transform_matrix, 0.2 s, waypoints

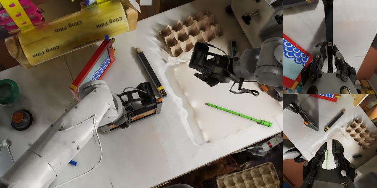R 451 -289 195, 41 49 -77, 76 -64 0, 15. L 431 -45 105, 1 -27 -96, -100 5 -2, 17. Camera 200 2 1063, 28 -12 -95, -39 -92 0
right matrix: 0.495 0.765 0.413 0.451 0.587 -0.644 0.490 -0.289 0.641 0.000 -0.768 0.195; gripper: 0.015
left matrix: -0.050 -0.999 0.009 0.431 -0.961 0.046 -0.272 -0.045 0.272 -0.022 -0.962 0.105; gripper: 0.017

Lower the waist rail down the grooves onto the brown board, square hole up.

right matrix: 0.495 0.765 0.412 0.451 0.587 -0.644 0.491 -0.289 0.641 -0.001 -0.768 0.195
left matrix: -0.050 -0.999 0.007 0.432 -0.961 0.046 -0.272 -0.045 0.271 -0.021 -0.962 0.099; gripper: 0.003
